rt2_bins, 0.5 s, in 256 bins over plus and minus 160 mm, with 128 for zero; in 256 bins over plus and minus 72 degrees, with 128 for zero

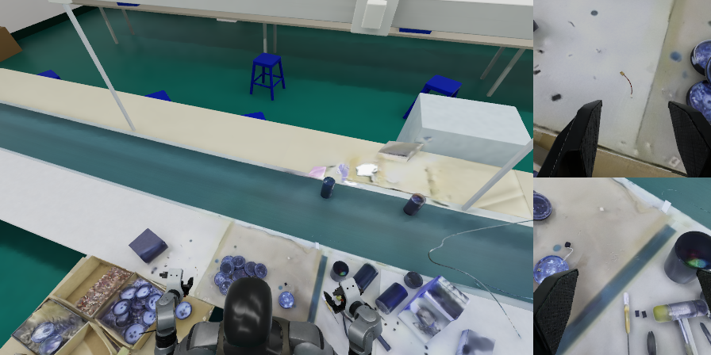R 164 -273 176, 73 33 -60, 39 -92 -4, 82. L 221 289 122, 75 -4 -66, -5 -100 0, 47. Camera -103 -54 1101, 65 2 -76, 1 -100 -3

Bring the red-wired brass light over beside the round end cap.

0 128 128 128 128 128 128 0 160 127 74 130 139 154 115
